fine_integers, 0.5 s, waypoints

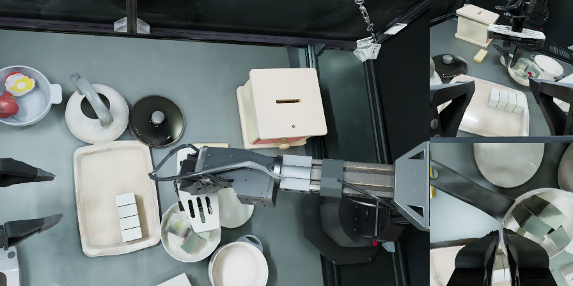R 43 -102 60, -16 -1 -99, -98 -13 16, 2. L 50 120 177, 14 -94 -30, -93 -23 28, 62. Camera 1 -1 774, 21 -22 -95, -5 -97 22
4265,-10224,5952,22768,-19881,-1681,249,4999,11959,17685,16939,-10588,9542,6180

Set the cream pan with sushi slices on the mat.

4076,-10904,5453,22615,-19777,-1563,0,4999,11952,17699,16920,-10586,9552,6180
